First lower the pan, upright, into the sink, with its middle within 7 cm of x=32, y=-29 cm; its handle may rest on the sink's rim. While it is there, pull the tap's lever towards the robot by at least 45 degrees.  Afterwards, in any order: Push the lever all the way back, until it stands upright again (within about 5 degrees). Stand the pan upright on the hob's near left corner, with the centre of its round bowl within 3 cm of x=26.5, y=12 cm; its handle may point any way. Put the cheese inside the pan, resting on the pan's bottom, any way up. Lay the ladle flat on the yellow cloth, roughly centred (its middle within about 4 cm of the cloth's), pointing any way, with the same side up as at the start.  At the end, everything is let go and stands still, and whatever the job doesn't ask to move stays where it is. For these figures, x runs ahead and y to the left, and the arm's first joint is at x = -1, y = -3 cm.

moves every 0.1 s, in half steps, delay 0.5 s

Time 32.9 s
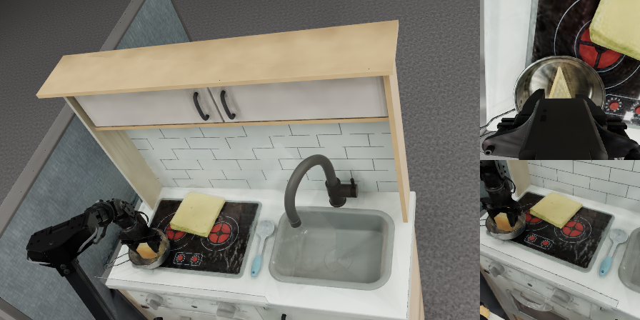C545 R378720399499600500400499507034

R496506497
R496504499
R496502497
hold
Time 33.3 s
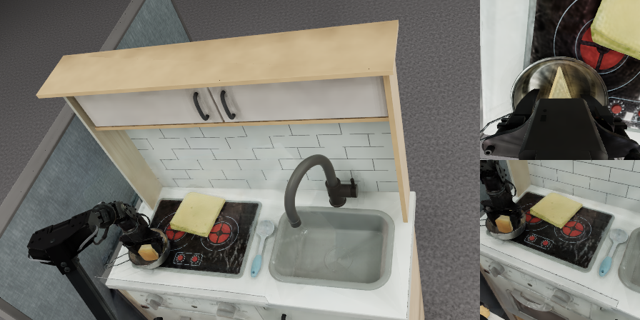C545 R378722398499600500400499507044

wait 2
R499472504502500498500
R502444509
R502426509
R501420506506502499500
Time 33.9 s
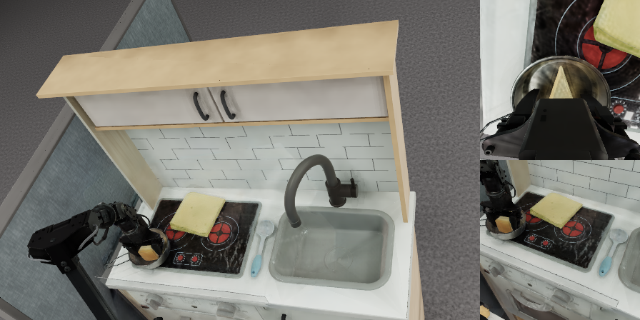C545 R377722398499600499400499507044

R527442495502506498500
R556464485500508498500
R585484483502512500494
R610498480504516503494
R619504476502518500492
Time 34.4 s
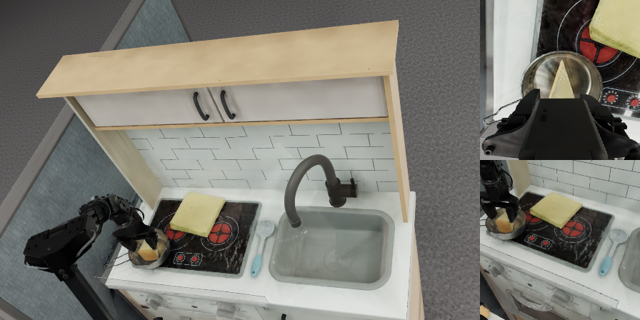C545 R377712398499600499400499506044

R622504474502518500495
R622506472500516500500
R623512470498516500500
R624512475502516500500
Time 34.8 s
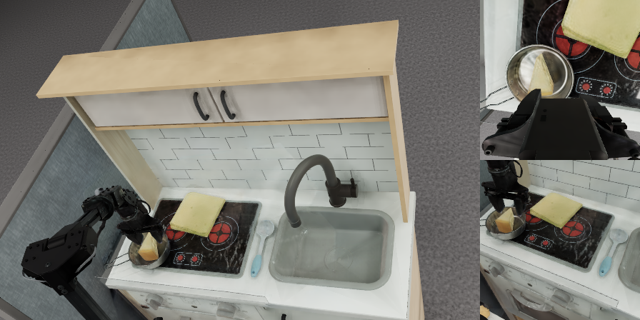C545 R387707395499600500400499509041

R625510479504518501500
R606522479502518500500
R592532482500516498500
R564534485500510500500
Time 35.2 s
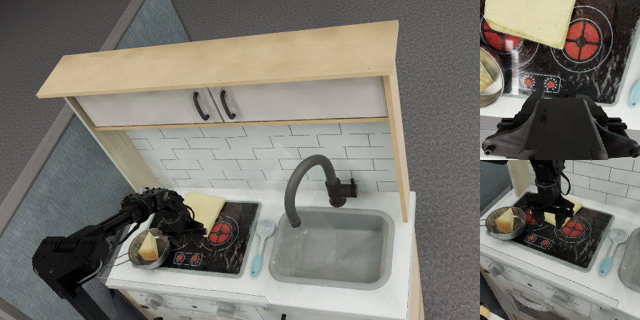C545 R411709390499600500401499515035

R548528487500508500500
R528512494500506498500
R513502499
R508496500
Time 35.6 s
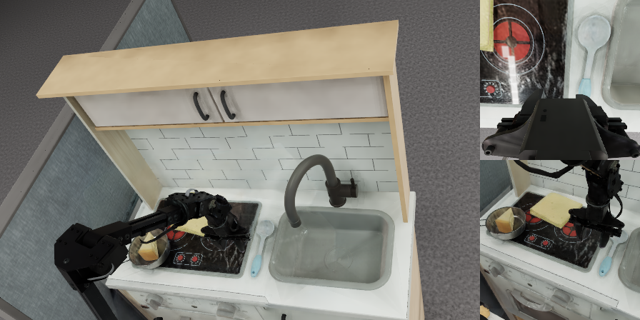C545 R432713386499600501403499523035

R508496500
R508496500
R508496500
R506498499
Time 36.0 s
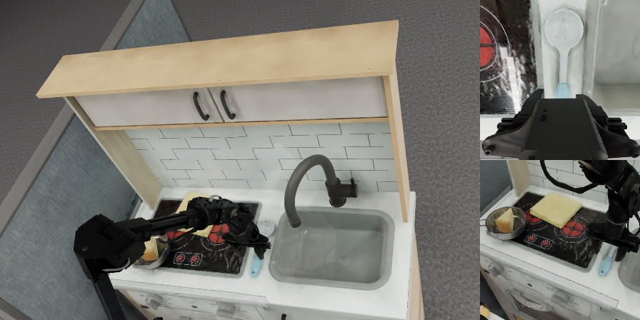C545 R439718384499600500404499527035

R504498499
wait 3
R498518498500500502500
R496538491497500504500
R494544491
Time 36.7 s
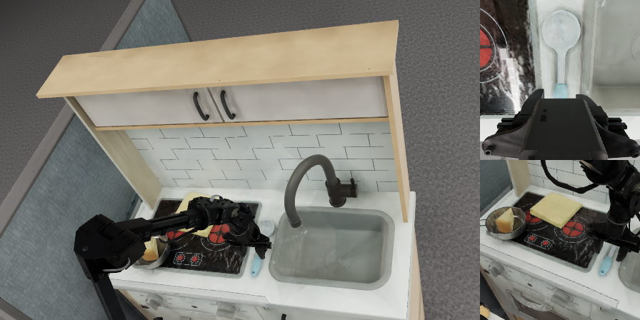C545 R440718384499600500404499527035

R493540493
R493524494497500504464
R493512494498500502464
R495506495498500502479
R495504497500500502482
R495504497500498502482
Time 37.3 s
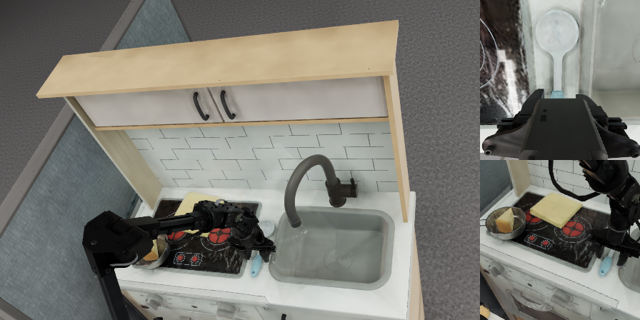C545 R441723384500600501404500527035

R495506497498500502482
R498478498
R504452501500500498490
R504444503
